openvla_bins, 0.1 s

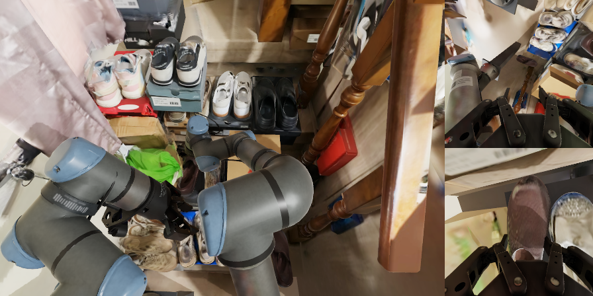R -144 59 1061, -19 46 87, 96 26 7, 69. L -77 176 558, 51 53 68, -31 -63 72, 60. Camera 1355, -2 -50 -87

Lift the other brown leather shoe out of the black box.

128 129 130 127 129 128 200 128 128 128 128 128 128 175
